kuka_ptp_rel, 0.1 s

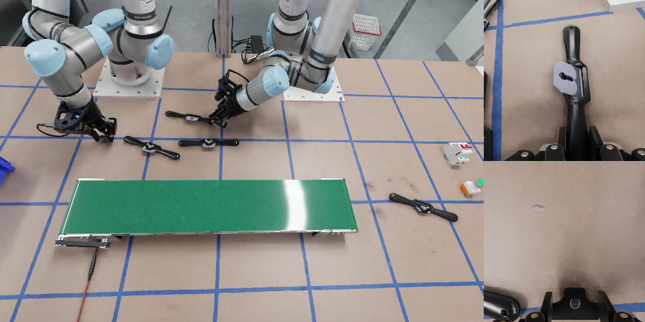R joints 62 -97 149 -143 -89 -26, 330 -392 28, 2 0 -100, -5 -100 0, 43. L joints -109 -108 -147 -7 48 79, 235 -39 18, -14 -65 -75, -98 21 0, 25. Camera 808 13 706, -50 7 -86, 3 100 6

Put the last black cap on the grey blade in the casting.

R: PTP_REL {A1 5.27, A2 -1.63, A3 1.93, A4 -3.45, A5 -0.76, A6 6.03}
R: GRIP(3.6)
L: GRIP(0.0)
